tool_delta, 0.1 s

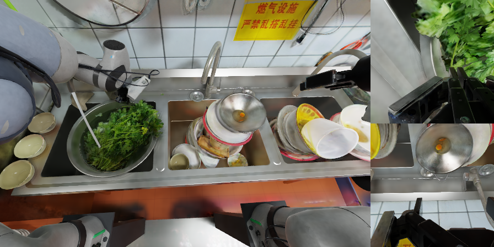R 384 303 302, -5 86 51, -100 -1 -7, 88. L -299 649 507, -18 98 5, -40 -3 -92, 8. Camera 937, 3 87 50, 100 -3 0

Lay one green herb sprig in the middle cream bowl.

L499500501500499501501
